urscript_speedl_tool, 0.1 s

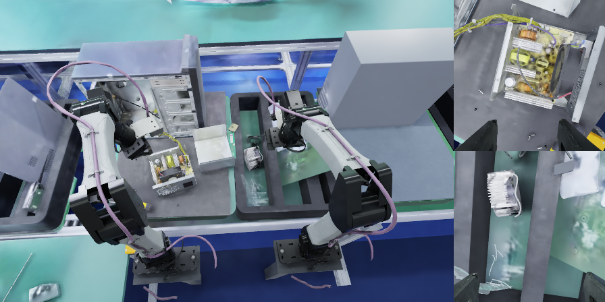R 178 734 459, -10 95 28, 98 6 16, 67. L -258 668 404, 27 94 22, 54 4 -84, 39. Camera 1001, 0 86 50, 100 0 0

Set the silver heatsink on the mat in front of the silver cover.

speedl(in_tool([0.014, -0.104, 0.220, 0.08, -0.26, -0.13]), a=5) # right
rq_move(64) # right
speedl(in_tool([0.030, -0.094, -0.117, 0.21, 0.75, -0.40]), a=5) # left
rq_move(141) # left
